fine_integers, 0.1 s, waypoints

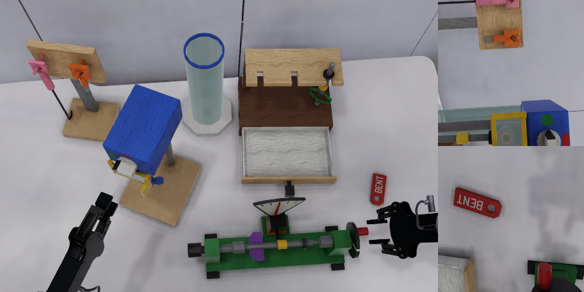R 292 -256 109, 19 47 -86, -98 2 -21, 26. L 334 178 256, 89 -46 0, 0 0 100, 29. Camera 133 33 914, 39 -4 -92, -9 -100 0
29243,-25551,10853,-18923,18281,2706,2641,33357,17806,25623,13966,8531,8535,2882

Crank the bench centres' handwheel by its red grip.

29698,-25871,9427,-18826,18194,2853,2796,33349,17827,25604,14000,8510,8579,3019
